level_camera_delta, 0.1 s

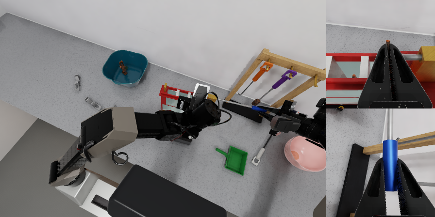R 360 517 238, -56 50 67, 18 -71 68, 15. L 131 504 298, 26 34 90, 96 0 -28, 4. Camera 727, 0 91 42, 100 0 0

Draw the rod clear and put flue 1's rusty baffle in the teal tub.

R512502497499502499485 L501500499500500501496
